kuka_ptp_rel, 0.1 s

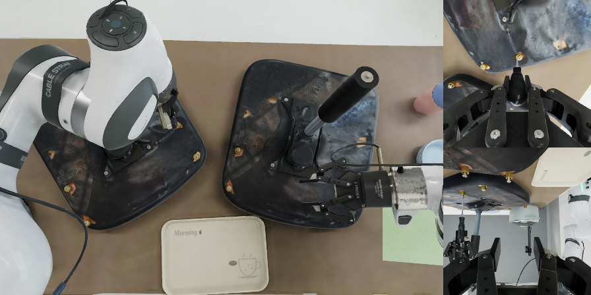R joints -7 -9 5 -134 68 100 56, 449 -181 238, -7 91 -42, -100 -7 1, 45. L joints -22 27 -7 -72 2 98 -133, 636 132 223, -2 -1 -100, 95 30 -2, 26. Camera 450 15 874, 15 -1 -99, 1 -100 1

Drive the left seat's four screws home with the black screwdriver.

R: GRIP(45.2)
L: PTP_REL {A1 0.00, A2 0.04, A3 0.04, A4 -0.01, A5 -0.05, A6 0.00, A7 0.52}
L: GRIP(0.0)
